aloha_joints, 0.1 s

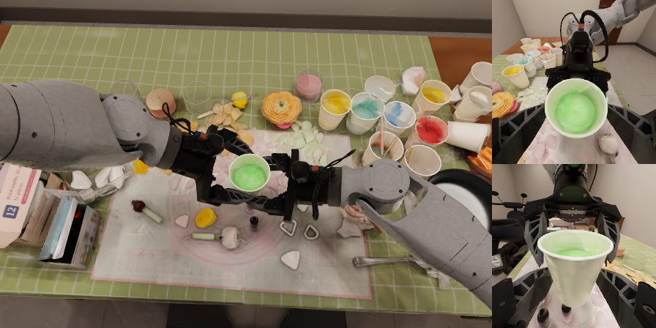R joints -60 -38 36 -103 45 2 39, 374 15 128, 13 96 -26, 99 -13 0, 61. L joints 140 68 -101 -103 -97 -33 -36, 376 18 162, -4 -82 -57, -100 5 0, 78. Camera 119 14 748, 44 1 -90, 3 -100 0
[2.449, 1.187, -1.771, -1.805, -1.699, -0.573, -0.620, 0.99, -1.042, -0.660, 0.626, -1.805, 0.790, 0.029, 0.679, 0.77]

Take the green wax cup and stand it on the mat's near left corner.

[2.426, 1.168, -1.755, -1.807, -1.697, -0.574, -0.646, 1.00, -1.042, -0.660, 0.626, -1.805, 0.791, 0.029, 0.679, 0.75]
